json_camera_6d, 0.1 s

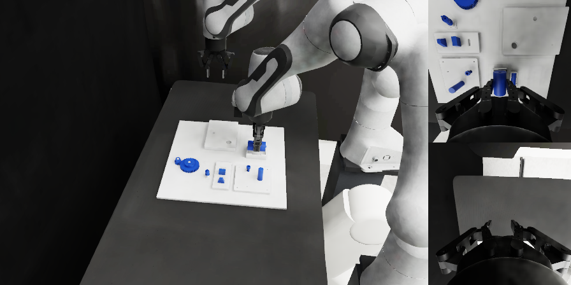R 6 -261 1479, 0 77 64, 99 7 -9, 48. L 140 1 1278, 0 77 64, 11 -64 76, 31. Camera 880, 0 -77 -64
{"right": {"position": [0.006, -0.261, 1.479], "rotation": [0.110, -0.636, 0.764, 0.994, 0.070, -0.085], "gripper": 0.048}, "left": {"position": [0.140, 0.001, 1.278], "rotation": [-0.994, -0.076, 0.084, 0.113, -0.637, 0.762], "gripper": 0.031}}

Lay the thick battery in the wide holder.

{"right": {"position": [0.006, -0.261, 1.479], "rotation": [0.110, -0.636, 0.763, 0.994, 0.070, -0.085], "gripper": 0.048}, "left": {"position": [0.141, 0.006, 1.281], "rotation": [-0.994, -0.076, 0.081, 0.111, -0.638, 0.762], "gripper": 0.000}}
